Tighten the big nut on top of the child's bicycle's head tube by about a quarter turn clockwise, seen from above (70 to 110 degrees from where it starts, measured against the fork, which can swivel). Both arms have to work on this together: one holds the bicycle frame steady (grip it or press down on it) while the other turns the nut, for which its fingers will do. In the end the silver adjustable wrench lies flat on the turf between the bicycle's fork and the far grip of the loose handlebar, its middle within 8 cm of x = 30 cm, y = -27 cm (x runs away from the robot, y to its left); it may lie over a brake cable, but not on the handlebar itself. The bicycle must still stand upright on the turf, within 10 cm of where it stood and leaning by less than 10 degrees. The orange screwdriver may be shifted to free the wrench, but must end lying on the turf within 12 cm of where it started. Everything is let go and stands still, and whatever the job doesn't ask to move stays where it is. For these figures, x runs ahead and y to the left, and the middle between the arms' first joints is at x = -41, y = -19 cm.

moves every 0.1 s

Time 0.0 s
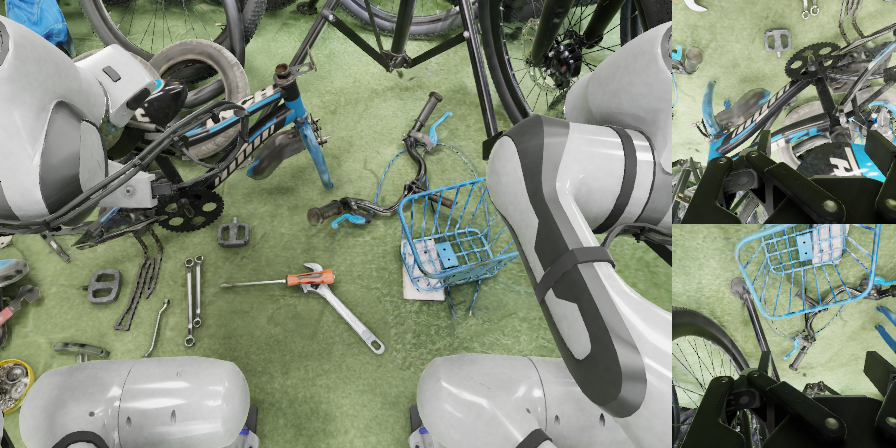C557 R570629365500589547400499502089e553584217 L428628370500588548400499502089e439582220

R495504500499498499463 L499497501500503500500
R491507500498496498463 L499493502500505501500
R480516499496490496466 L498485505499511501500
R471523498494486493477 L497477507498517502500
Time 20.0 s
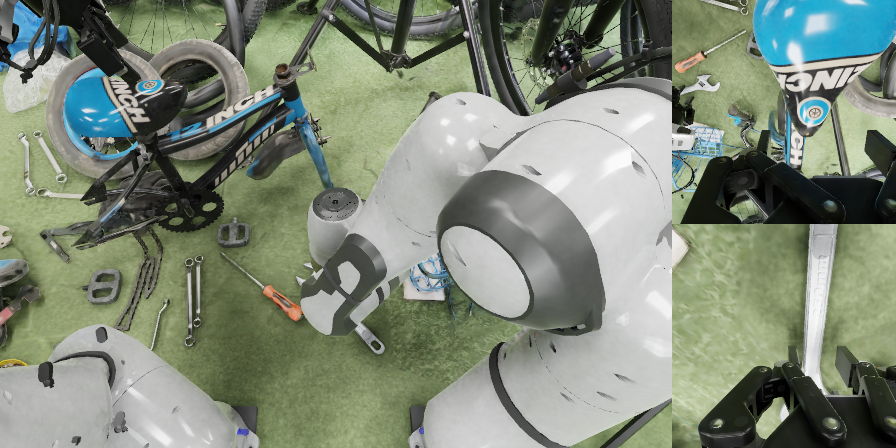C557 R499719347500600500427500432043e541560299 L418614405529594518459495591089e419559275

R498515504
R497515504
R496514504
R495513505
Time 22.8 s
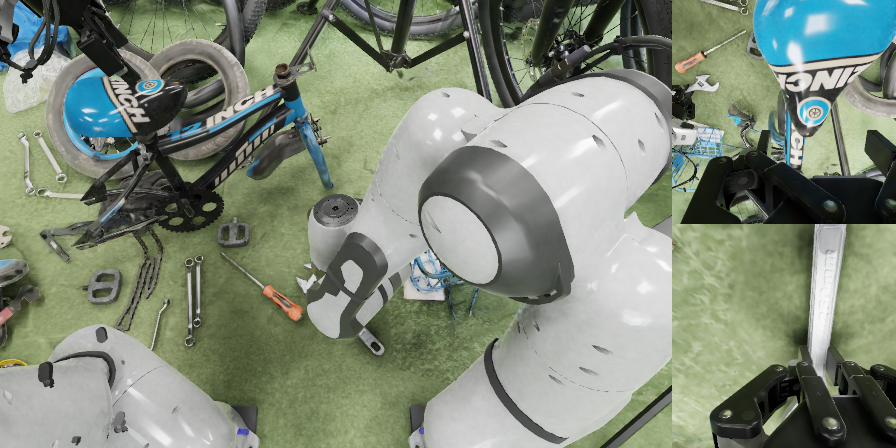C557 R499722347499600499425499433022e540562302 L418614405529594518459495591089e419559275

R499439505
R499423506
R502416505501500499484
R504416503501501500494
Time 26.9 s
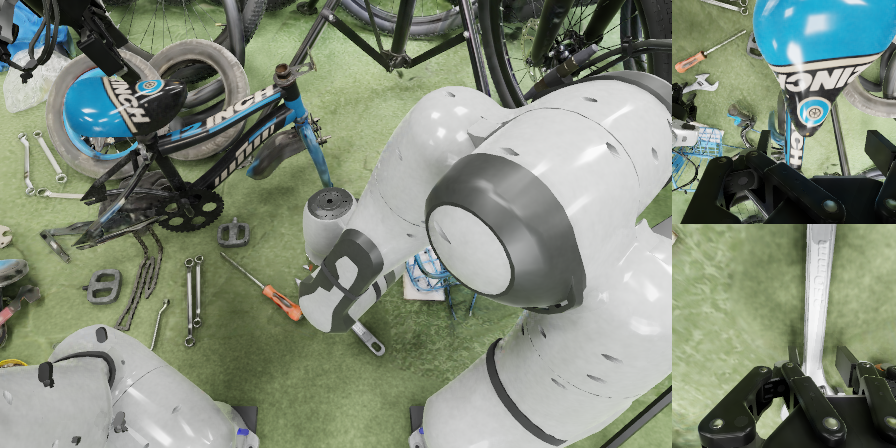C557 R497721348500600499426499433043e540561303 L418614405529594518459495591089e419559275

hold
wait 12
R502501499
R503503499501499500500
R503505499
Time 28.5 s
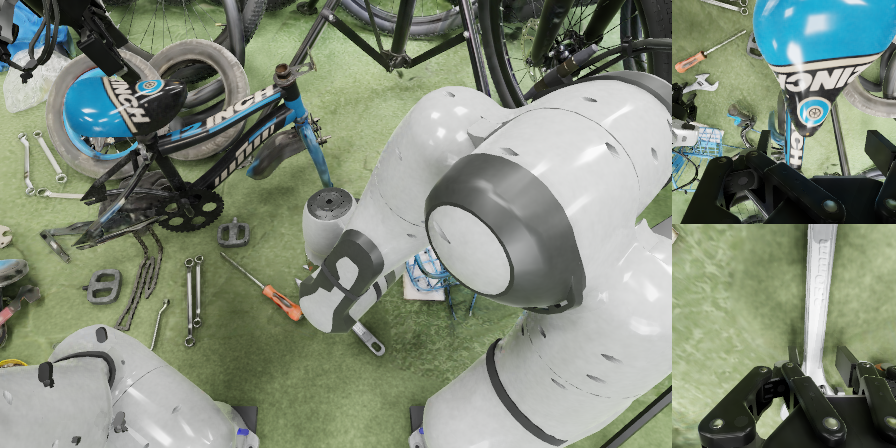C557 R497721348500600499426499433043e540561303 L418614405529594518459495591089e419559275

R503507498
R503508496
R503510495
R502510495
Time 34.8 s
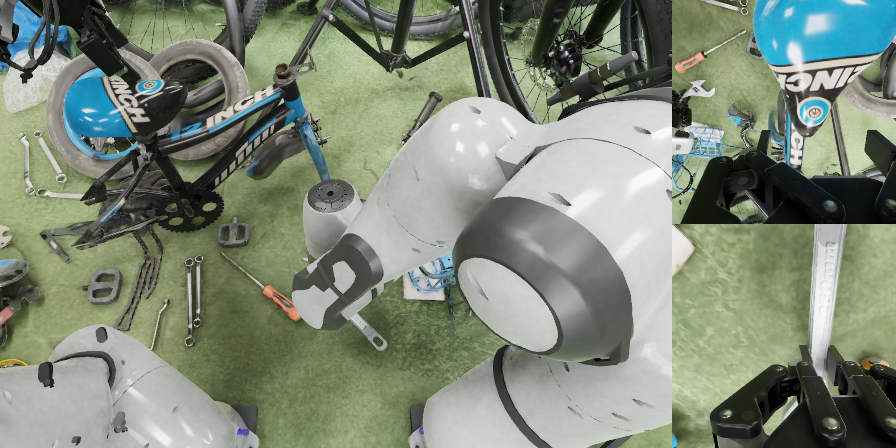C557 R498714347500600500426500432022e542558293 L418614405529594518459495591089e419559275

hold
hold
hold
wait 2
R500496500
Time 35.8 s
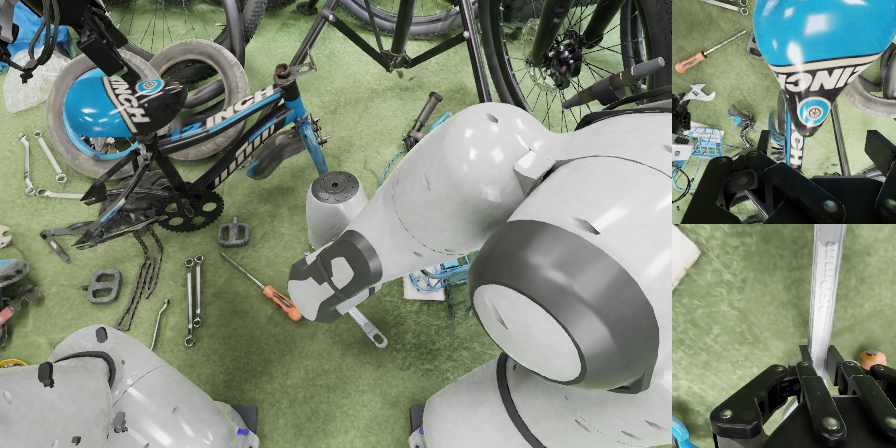C557 R499709348499600499424499435022e545557287 L418614405529594518459495591089e419559275

R514436519500515502490
R519427528500520503490
R523424532500523503490
R524425533500526503490
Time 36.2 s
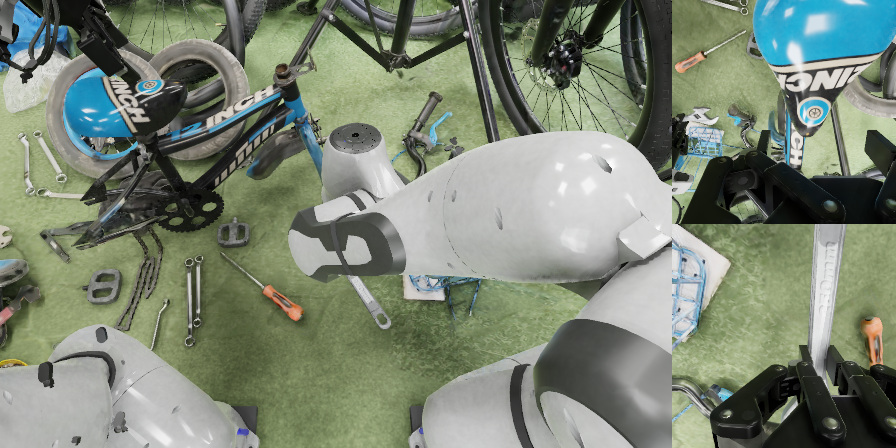C557 R504690355497600499413497450021e552557271 L418614405529594518459495591089e419559275

R523427532499527503490
R521437537499526503490
R520446543498524503490
R517467549498519503490
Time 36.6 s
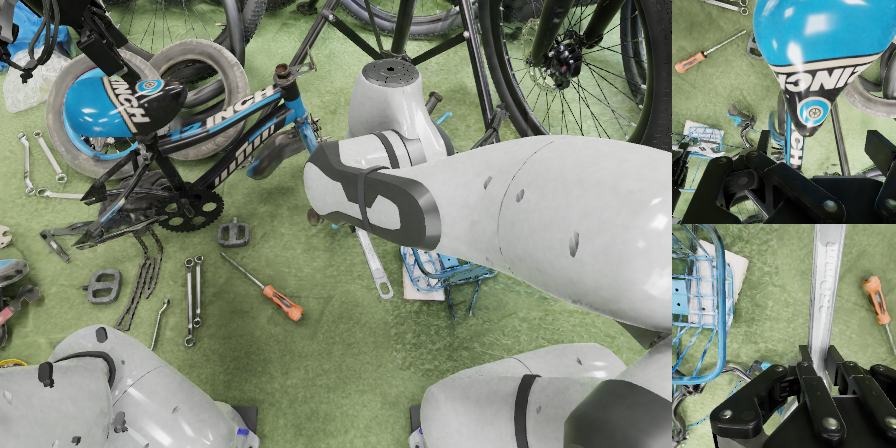C557 R511671365493600502405494470021e554558262 L418614405529594518459495591089e419559275

R515485552497515502490
R513500555496512501490
R512510557495509501490
R511514561495508500490
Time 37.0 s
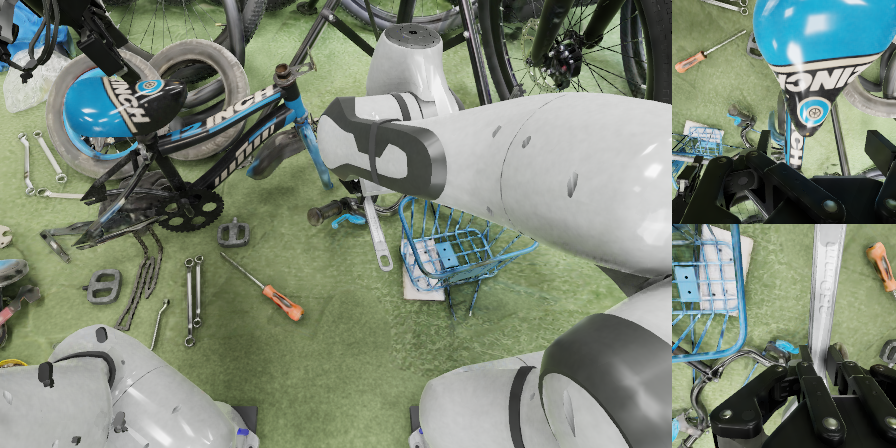C557 R514667377490599502403490479021e553557269 L418614405529594518459495591089e419559275

R512516564496507500490
R510514553497505499490
R511515554498505499490
R512515556499504499490
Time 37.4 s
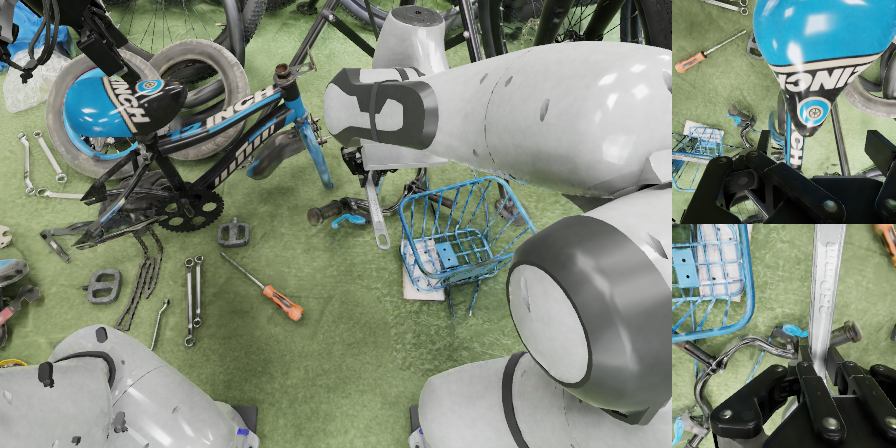C557 R515670388488599500402488484021e551556283 L418614405529594518459495591089e419559275

R515516561499504499490
R514515554499503499490
R515517556499503498490
R516519558499503498490
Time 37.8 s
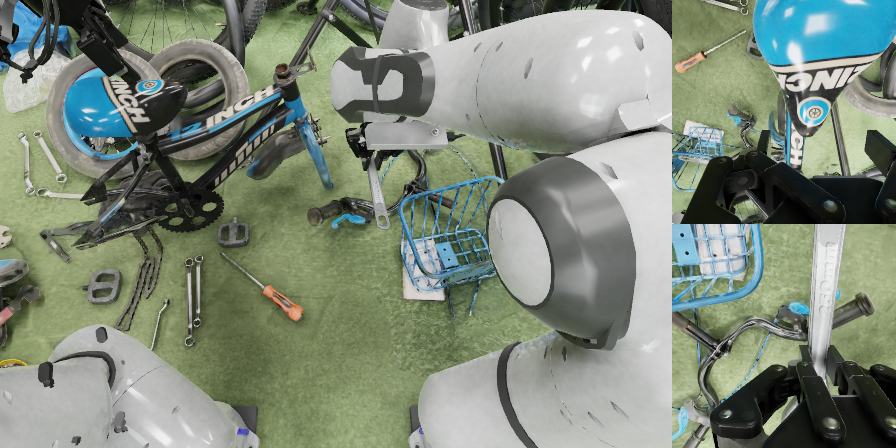C557 R517671400486599500402486487021e551558293 L418614405529594518459495591089e419559275

R517520562499504499490
R515519553499503498490
R516520554499503498490
R516521556498503498490
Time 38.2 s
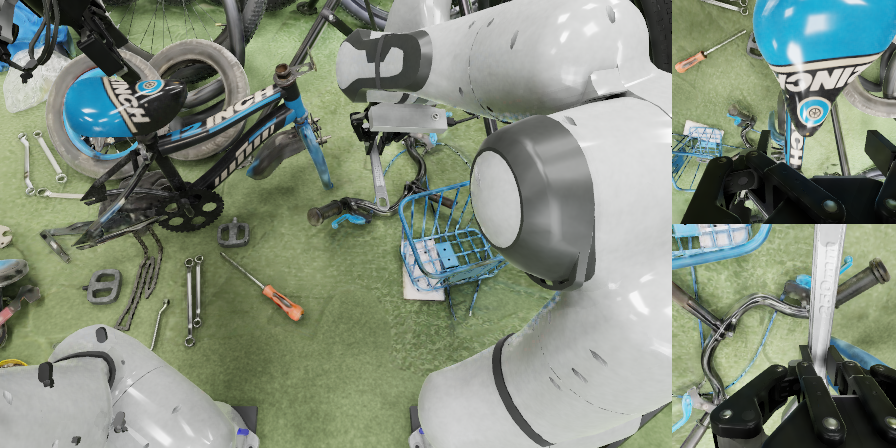C557 R519673412485599501402485490021e550560304 L418614405529594518459495591089e419559275

R517521560498503499490
R516520549498502498490
R517522549497502498490
R517523550497503498490
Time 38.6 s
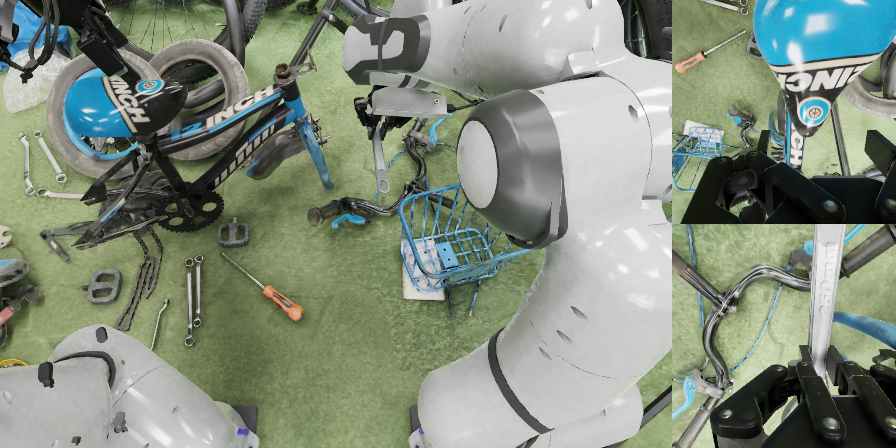C557 R521675424483599502402483493021e550564313 L418614405529594518459495591089e419559275

R518523554497503498490
R517522547496503498490
R518523548496503498490
R518524551496503498490
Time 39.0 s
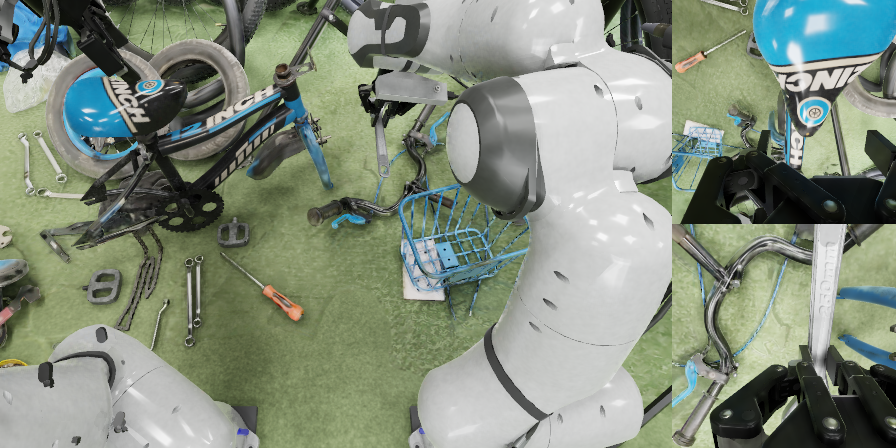C557 R524676435482598502402482495021e551569323 L418614405529594518459495591089e419559275

R519525556497504499490
R517525548497503498490
R515531548496503498490
R514537548496503498490
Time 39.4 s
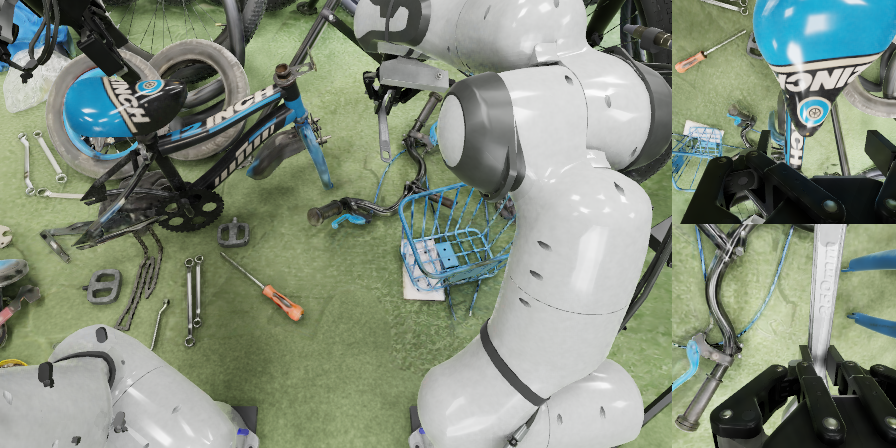C557 R526678446481598502402481497021e551575331 L418614405529594518459495591089e419559275

R512538546496503498490
R510548542497503498490
R507557537497503498490
R504563532497503497490
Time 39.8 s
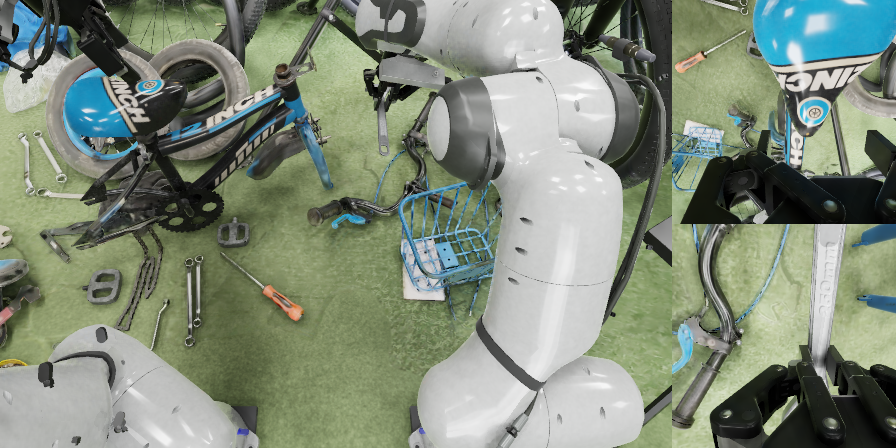C557 R527686456480598502402480498021e551585341 L418614405529594518459495591089e419559275

R501567529497502497490
R499568527498502497490
R497569526499502497490
R498558522499502496490
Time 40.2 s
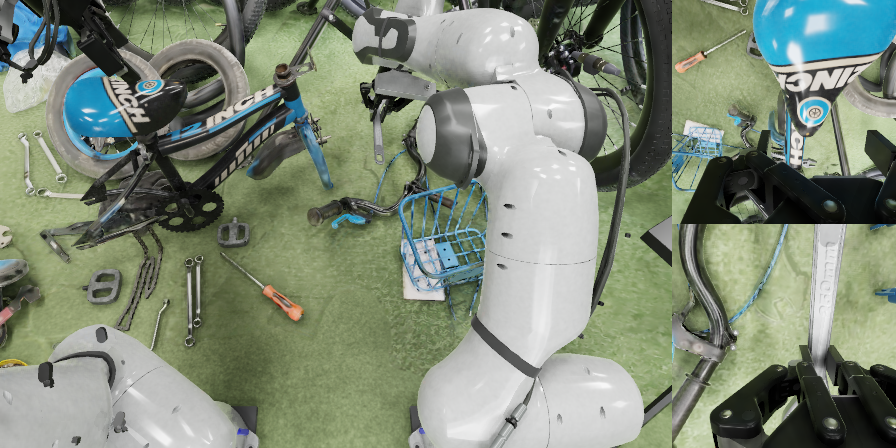C557 R525699460479598500402479499021e551595348 L418614405529594518459495591089e419559275

R499555519500502496490
R500551517500502496490
R501548515500502496490
R502546513500502496490
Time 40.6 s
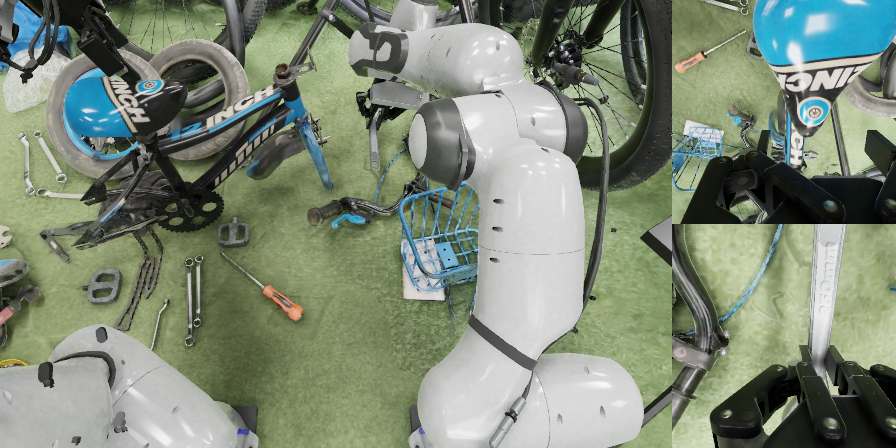C557 R524707463479598499402479499021e550601351 L418614405529594518459495591089e419559275

R502543511500502496490
R502540510500502496490
R502537509500502496490
R503535508500502496490
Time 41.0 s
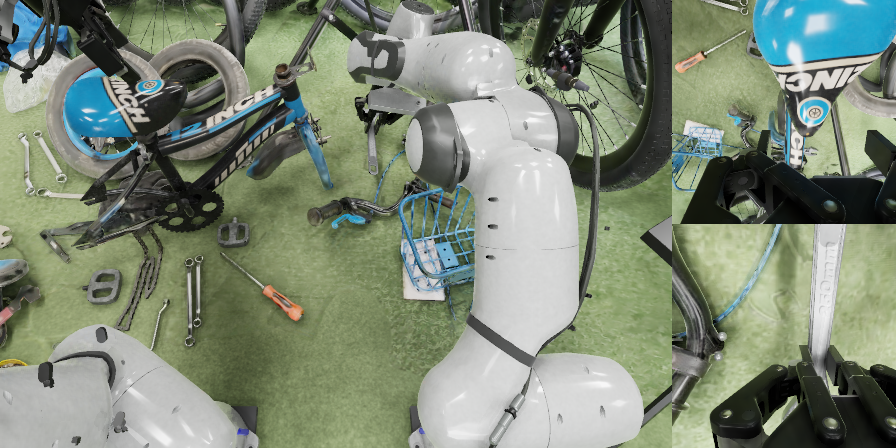C557 R523712464479598500402479499021e549605353 L418614405529594518459495591089e419559275

R503535507500502496490
R503535506500502496490
R503535506500502496490
R503532505500502496490
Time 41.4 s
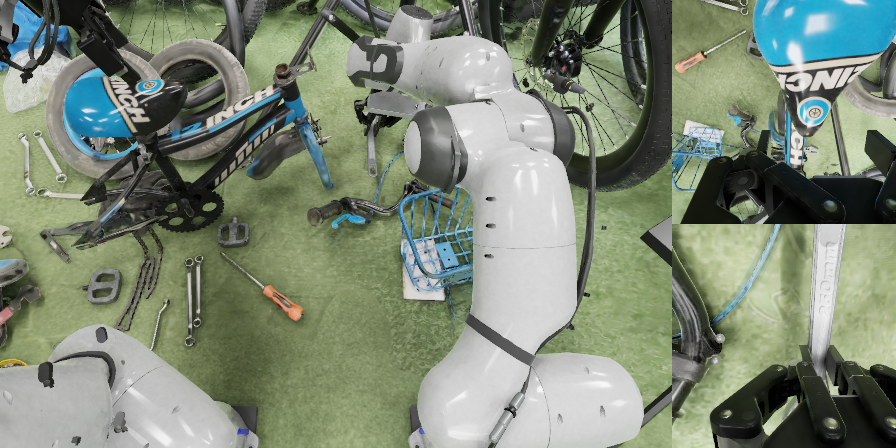C557 R523715464479598500402479499021e549607354 L418614405529594518459495591089e419559275

R503529505499502496490
R503527505499502496490
R503526505499502496490
R504526504499502496490
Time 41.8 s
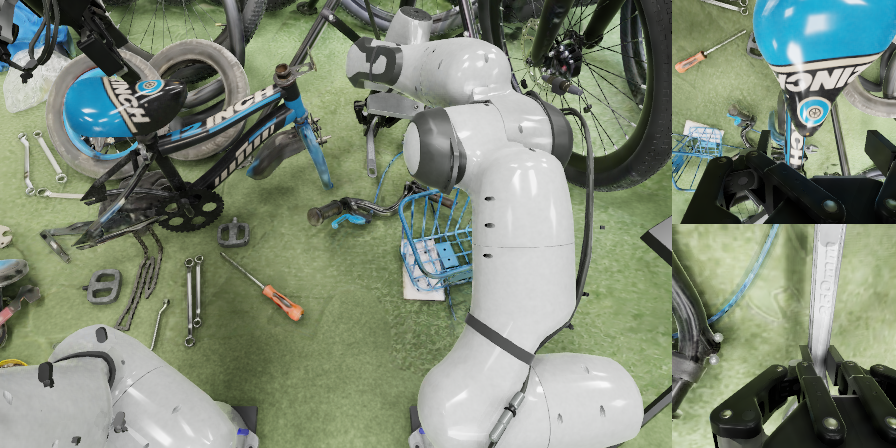C557 R523716465479598500402479499021e549608354 L418614405529594518459495591089e419559275

R504526503499502496490
R504524502499502496490
R505520501499502496490
R504513501500501497490
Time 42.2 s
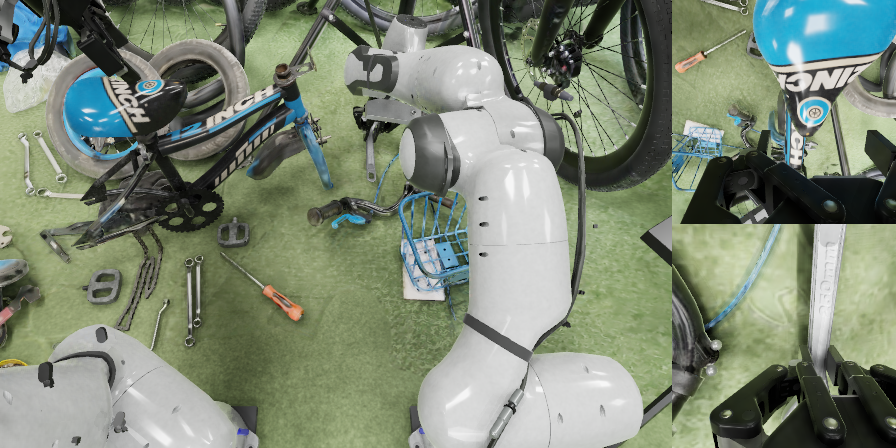C557 R523721465481598499402481500021e548611355 L418614405529594518459495591089e419559275

R503505501
R502499501
R502498499
R501498499
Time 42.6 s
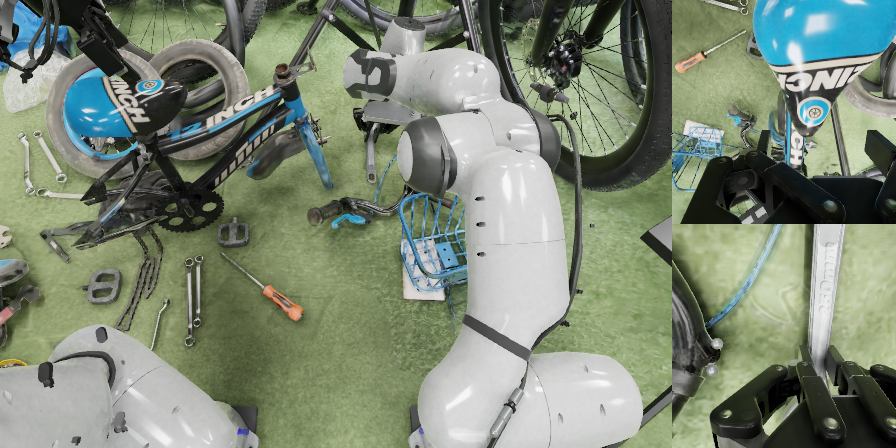C557 R524722466483598500402483501022e548613356 L418614405529594518459495591089e419559275

R500498498
R500498498
R500498498
R500498498500500500527
R500497498500500500527
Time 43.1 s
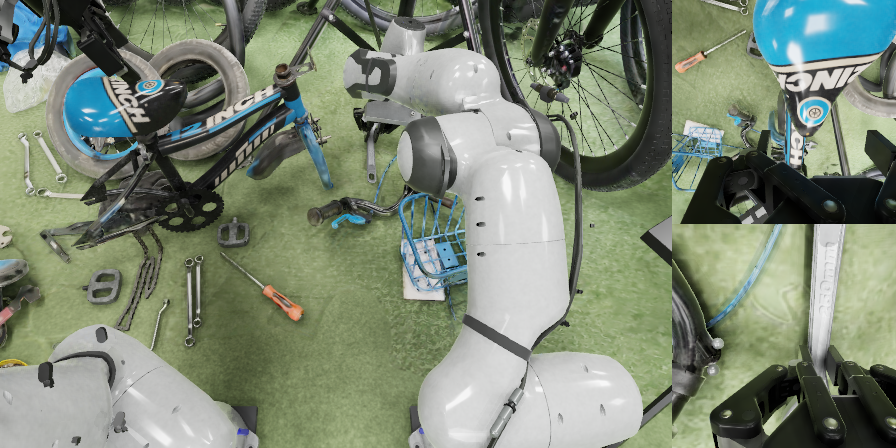C557 R524722466483598500402483501026e548613356 L418614405529594518459495591089e419559275

R500496498500500500527
R500496496499500500517
R502493493499499500508
R503489490
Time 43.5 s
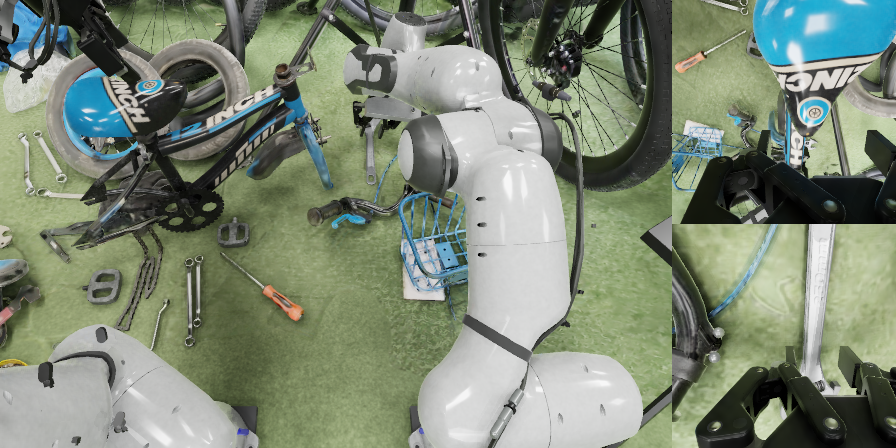C557 R524719468482598502402482500048e548611355 L418614405529594518459495591089e419559275

R505477485498497499500
R507467480497495499500
R508463475496494499500
R509459471496493499500
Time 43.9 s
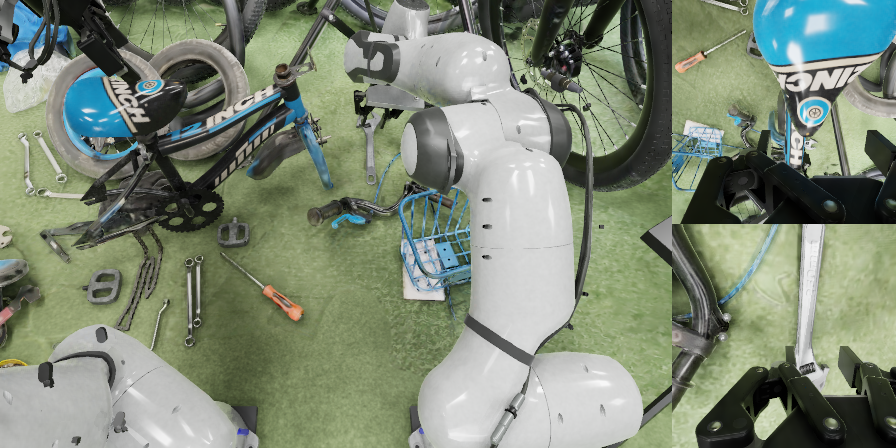C557 R524709468484599503401484499048e548605353 L418614405529594518459495591089e419559275

R510459469496491499500
R510459468496491499500
R508472471496492499500
R505472471496491499500
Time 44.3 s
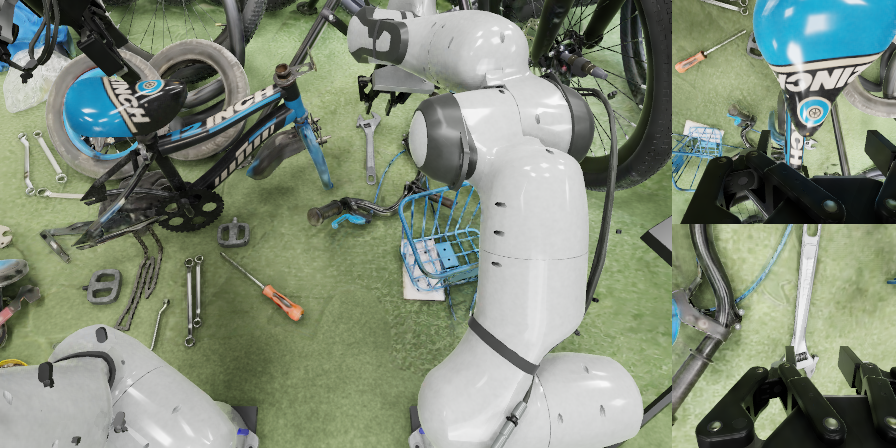C557 R526696465485599502401485494048e549596348 L418614405529594518459495591089e419559275

R503471470496489499500
R502466470496488499500
R501473473497490499500
R496471473497488499500
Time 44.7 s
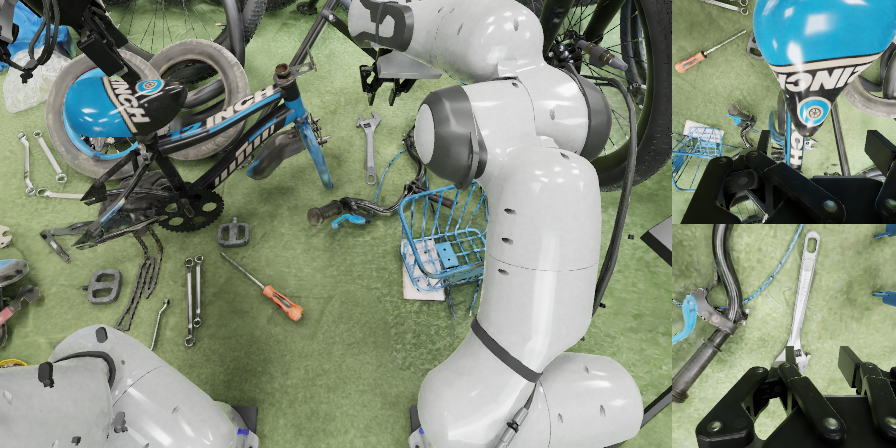C557 R527685461487599501402487487048e549590344 L418614405529594518459495591089e419559275

R491470472497486498500
R487467471497483497500
R484463470497482497500
R482462470497481497500
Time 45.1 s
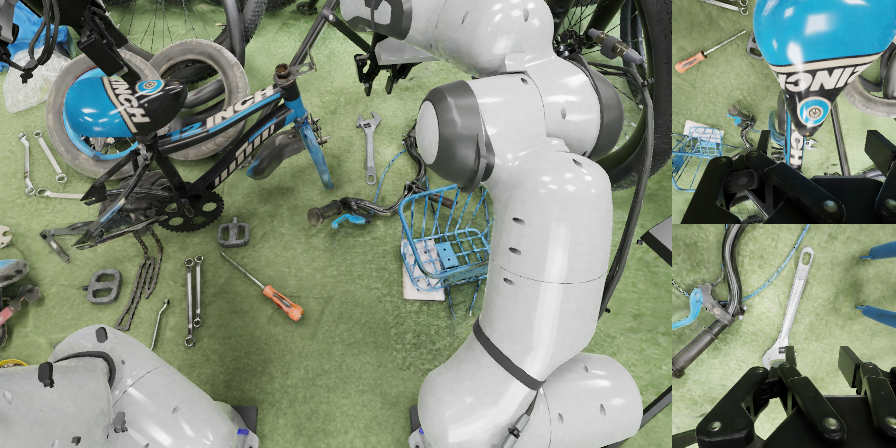C557 R524673457490600500404491475048e548585340 L418614405529594518459495591089e419559275

R483462471497481497500
R489476475497485498500
R489476477497485498500 L501503501
R489475477497484497500 L502505502
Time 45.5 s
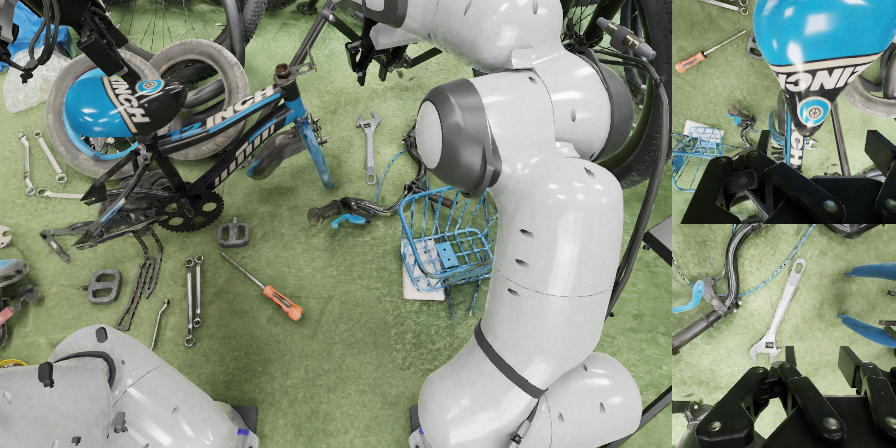C557 R519662453493600500407494463048e547580336 L418614405529594518460495591089e419559275

R486470476497482497500 L502508503
R488474479497485498500 L502508503
R487471480497485498500 L503514506
R487469481497483497500 L504518509
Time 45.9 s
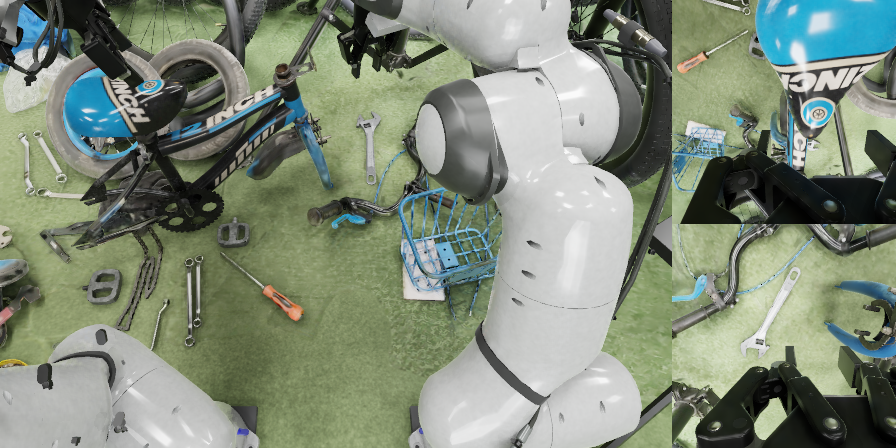C557 R516652448497600499413496451048e546577332 L419616405529594517460496592089e419559275

R485465482497482497500 L504523511
R488475486497485498500 L503519511
R487473486497485498500 L503521511
R488471485497484497500 L504522512
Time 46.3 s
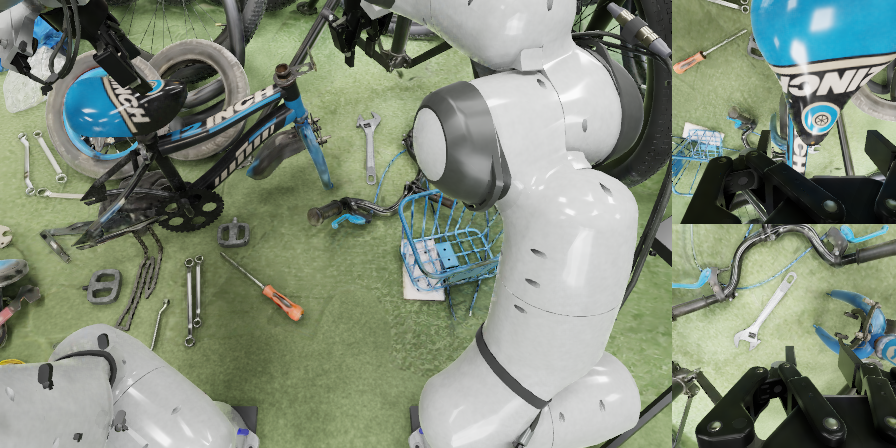C557 R512641444500600499419499441048e544575329 L421621406529594517460496591089e420559276

R485466484498482497500 L504525512
R487472486498485498500 L503521511
R487470486498484498500 L503522510
R487469485497483497500 L503523510
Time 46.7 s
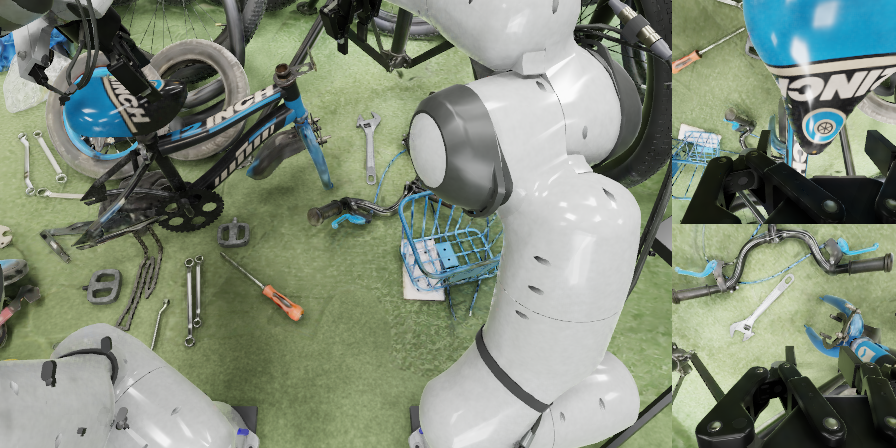C557 R508631441503600500427502432048e543574327 L422627407529594517459496591089e420559277

R485465485497482496500 L504525510
R488475489497485497500 L502520509
R483476489498483497500 L501518508
R479477488497481497500 L500515508
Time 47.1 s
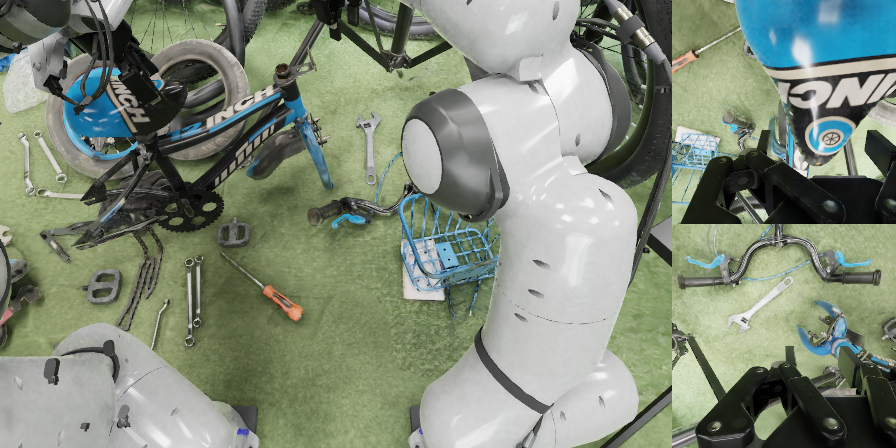C557 R504620437507600501437505423048e540573327 L424632408529594517459496591089e421558279

R480481489497482497500 L499513508
R470491490497480497500 L498510507
R463503492497478496500 L498507507
R465511495497480496500 L497505507
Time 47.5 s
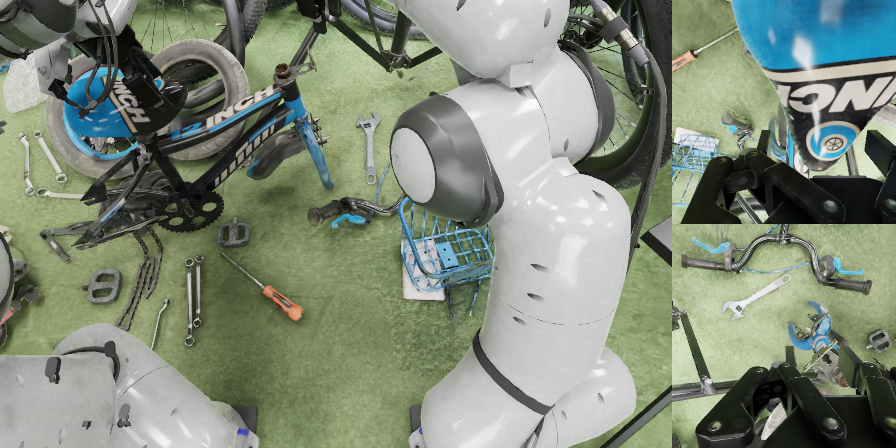C557 R495615433511599503451508413048e537574326 L425633409529594517459496591089e421558279

R462518497497479496500 L497505507
R462520498497479496500 L497505507
R464520499497480497500 L497505505
R466519500497482498500 L498504503
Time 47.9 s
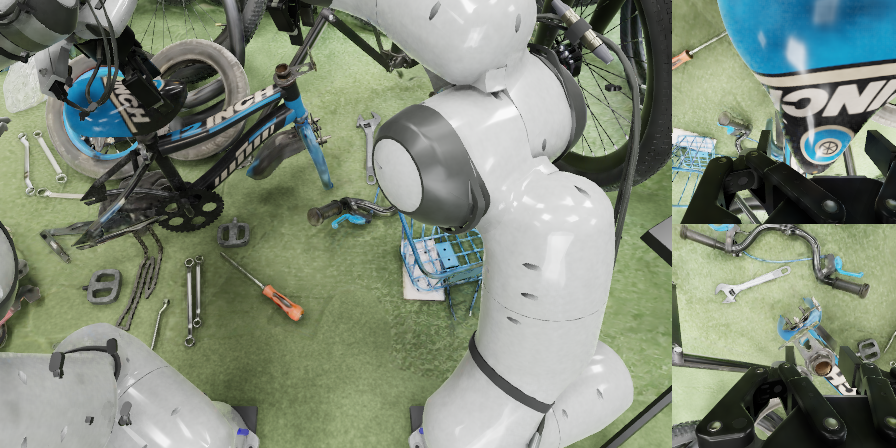C557 R484618430515599504466509406048e533575326 L424634410529594518459495591089e422558280

R470517502498484498500 L499502502
R475515503498485499500
R479513504498487499500
R482512505498489500500
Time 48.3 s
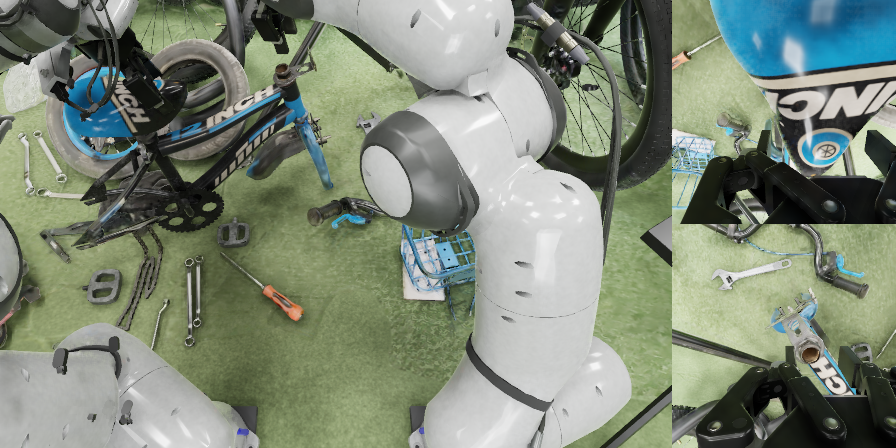C557 R478621428517598505476510403048e530577327 L424635410529594518460495591089e422558280

R484511506499490500500
R487511506499491500500
R487511505499492500500
R486511505498492501500
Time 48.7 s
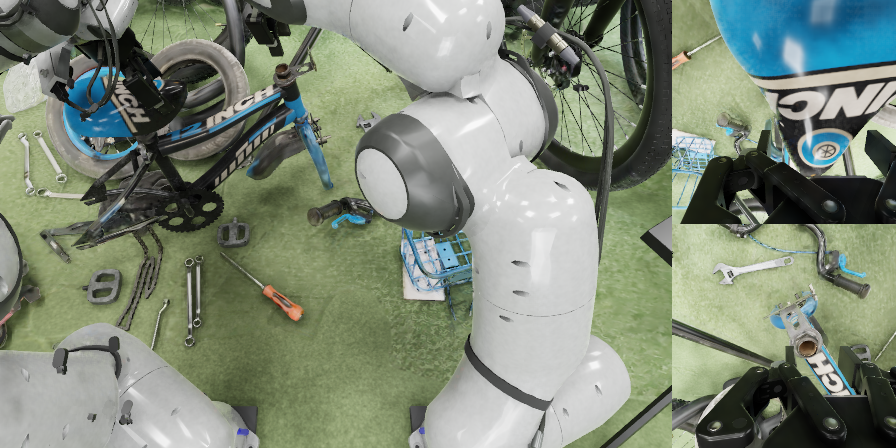C557 R476622428518598506480510403048e529578327 L424635410529594518460495591089e422558280

R485511505498491501500
R486511506498492501500
R489510506499493500500
R492509506499494501500
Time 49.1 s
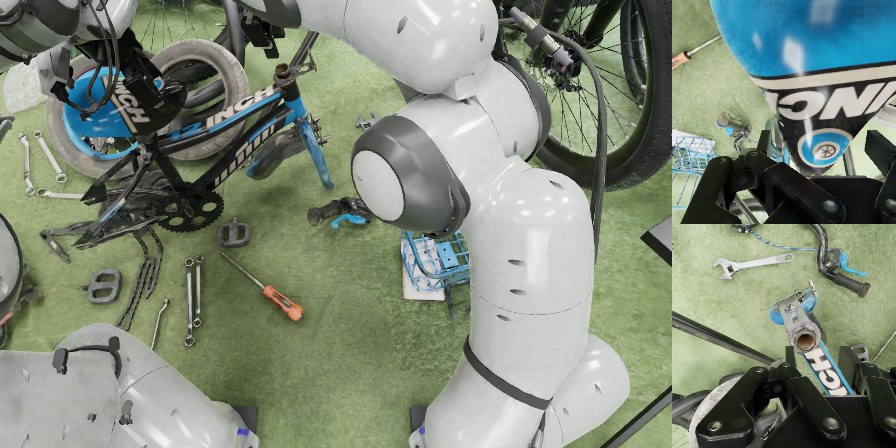C557 R473622428518598507483510402048e528578327 L424635410529594518460495591089e422558280

R493509506499495501500
R494508506498495501500
R494508506498495501500
R495508505498496501500
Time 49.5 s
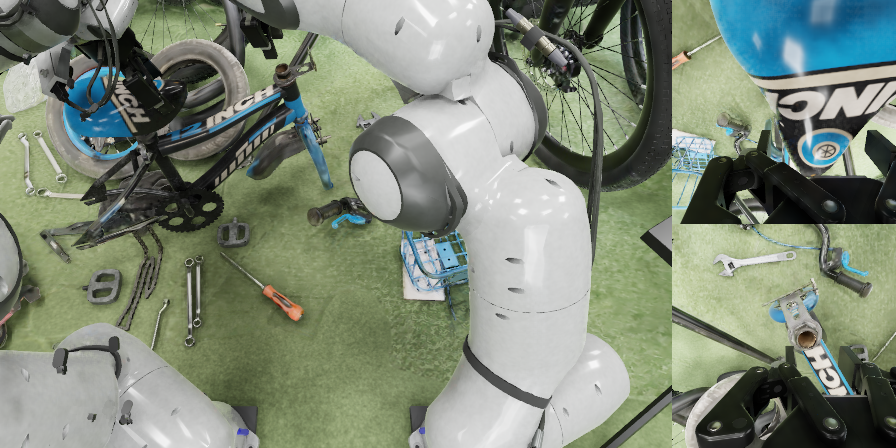C557 R472623428518598507486509401048e527579328 L424635410529594518460495591089e422558280

R497506504499497501500
R499503502
hold
R501498500
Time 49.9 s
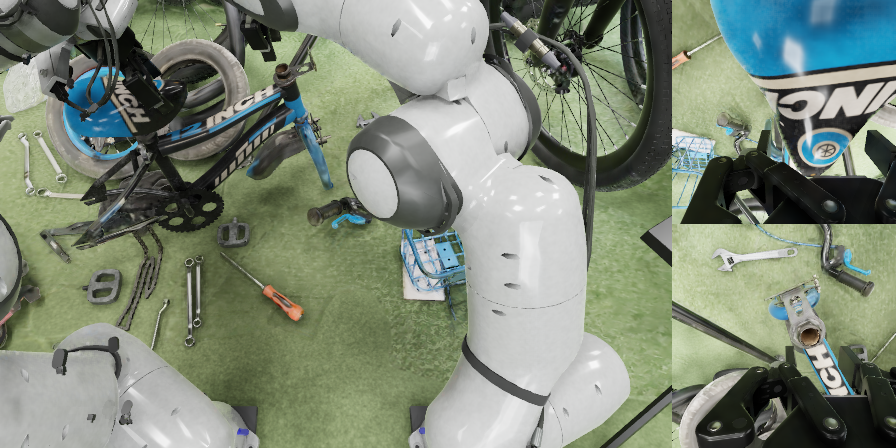C557 R472625429517598506488508401048e527580329 L424635410529594518460495591089e422558280

R501498499
R500499499
hold
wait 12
R502504499 L500500500500500500460
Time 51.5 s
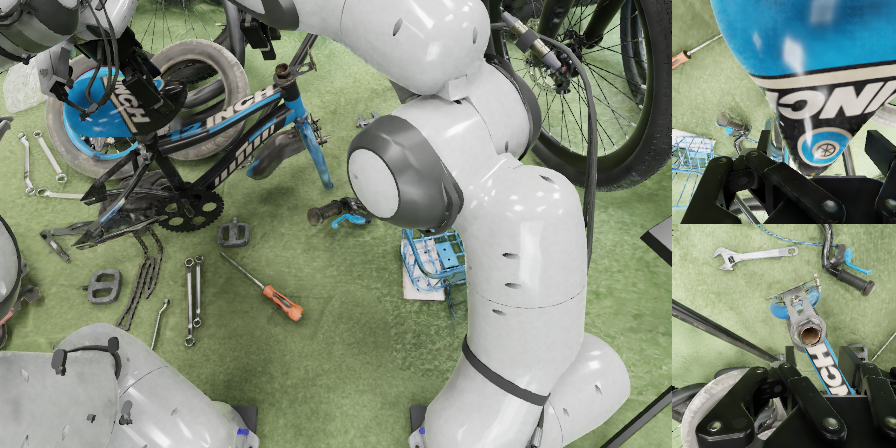C557 R471625429517598507488509401048e527580329 L424634410529594518460495591088e422558280

R504509499 L500500500500500500460
R506517499500501500500 L500500500500500500460
R509522499 L500500500500500500460
R508519498 L499500501501500501460
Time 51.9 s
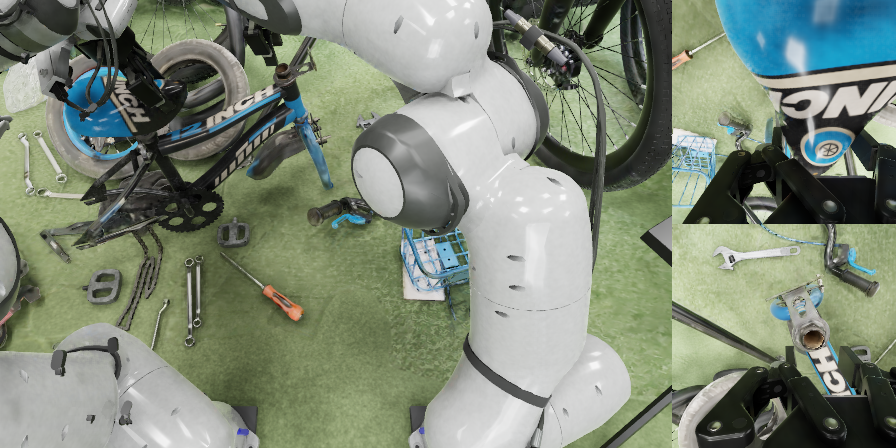C557 R472629430517598507489509401048e528579328 L424634410529594518460495591069e422558280

R507518497 L499500501501500501460
R506515496 L499500501501500501460
R504513496
R504512497500503501500
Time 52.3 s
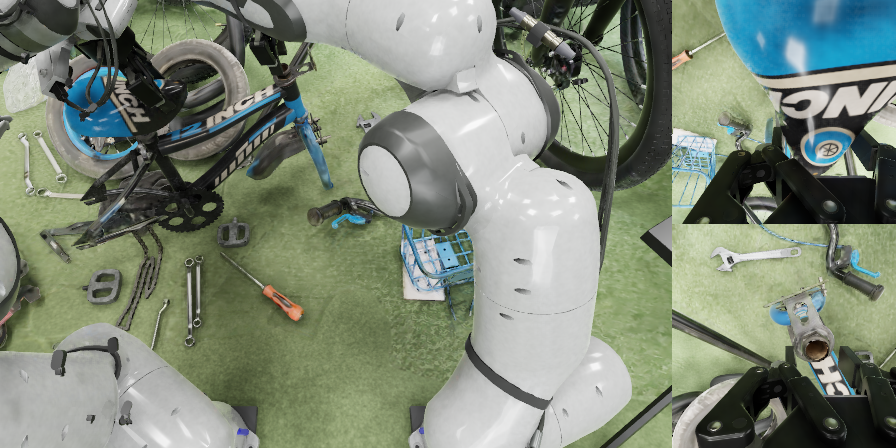C557 R474634430518598507489509401048e530578327 L424634410529594518460495591069e422558280

R503509497500503501500
R503509497500503501500
R502509498500503501500
R502509498499503501500
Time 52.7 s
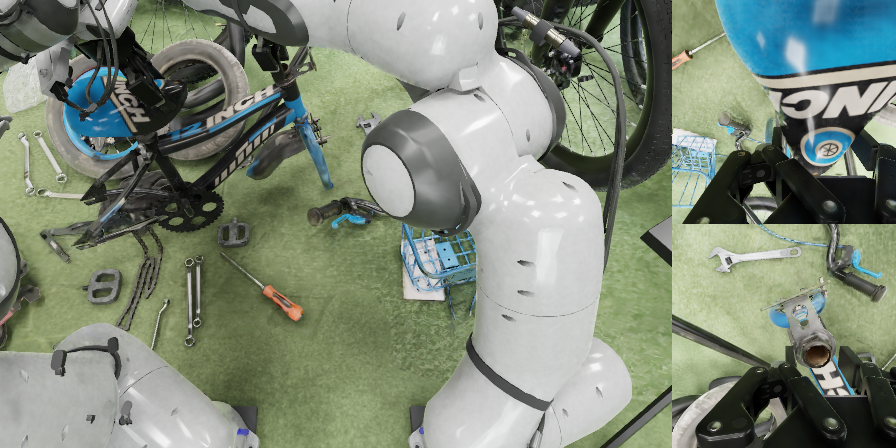C557 R474636430518598507489509401048e530577327 L424634410529594518460495591069e422558280

R502507498499503501500
R502504499500503501500
R501502499500503502500
R500500499500503502500
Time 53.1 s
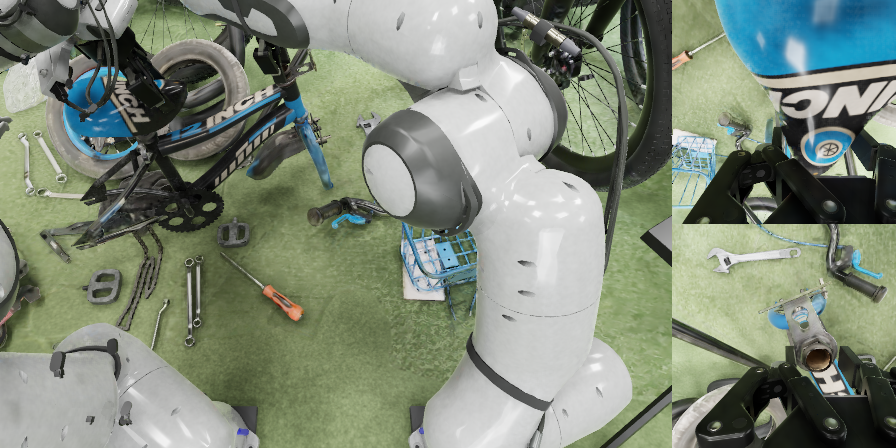C557 R475638430518598507489509401048e530577327 L424634410529594518460495592069e422558280

R500500499500503501500
L499500502
L499500502
L499500502
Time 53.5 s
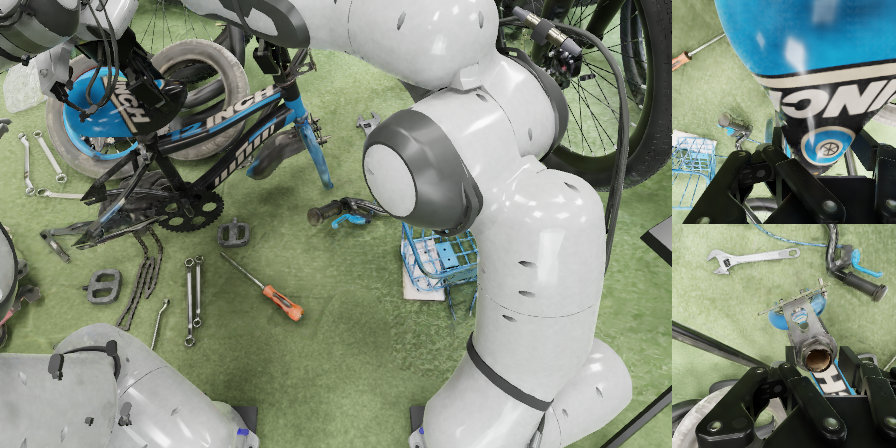C557 R475638430518598507487509401048e531576326 L424634410529594518460494592069e422558280

L499500502
L499500502
L499500502
L499500502
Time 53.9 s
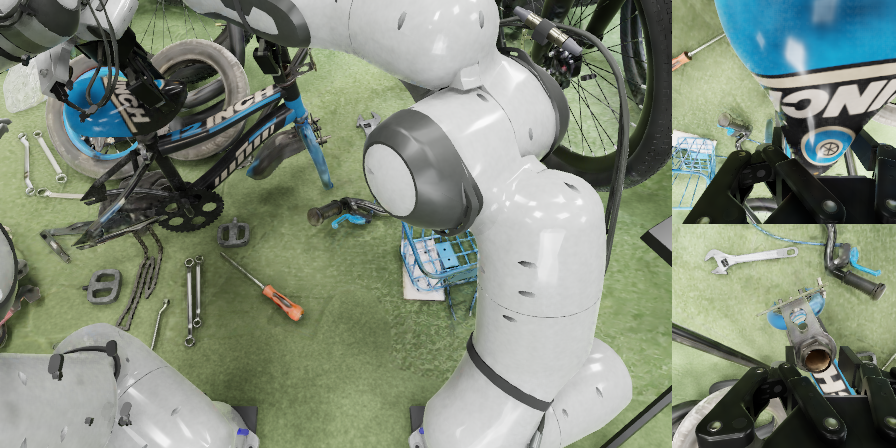C557 R475638430517598506486509401048e531576326 L424634410529594518460494592069e422558280

L499500502
L499500502
R500501500500499500460 L499500502
R500502499500499500460 L499500502
R501502499500499500460 L499500502
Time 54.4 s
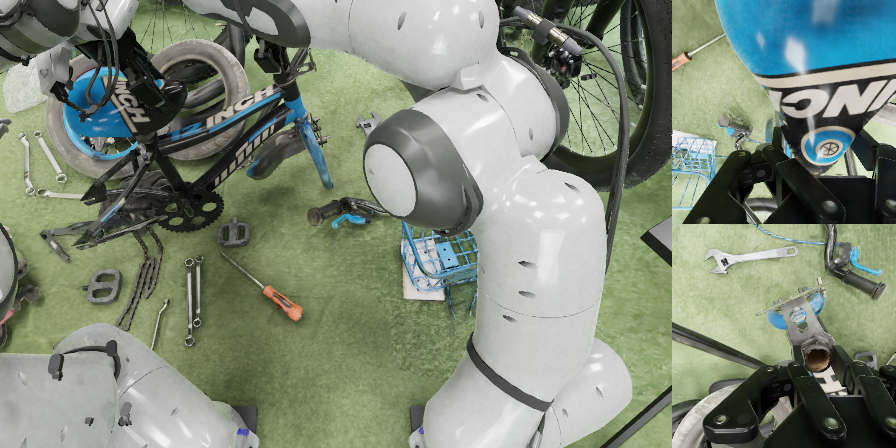C557 R475638430517598506486509401034e531576326 L424634410529594518460494592069e422558280

R501501499500500500466 L499500502
R501501499500500500469 L499500502
R501501499500500500469 L499500502
R501501499501506500469 L499500502
